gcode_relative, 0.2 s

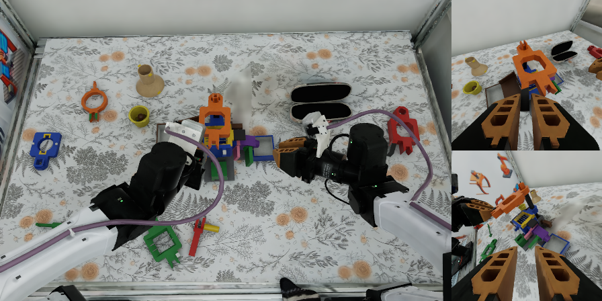R 324 -119 144, 45 83 -33, 70 -56 -44, 24. L 326 65 170, 79 -33 -51, -39 -92 -1, 11. Camera 5 -2 845, 42 0 -91, -1 -100 -1

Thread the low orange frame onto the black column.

T1 G91 G1 X0.0 Y0.0 Z0.0 A0.0 B0.0 C0.0 S23.7
T2 G91 G1 X-0.1 Y0.2 Z-11.3 A0.0 B0.0 C0.0 S0.0
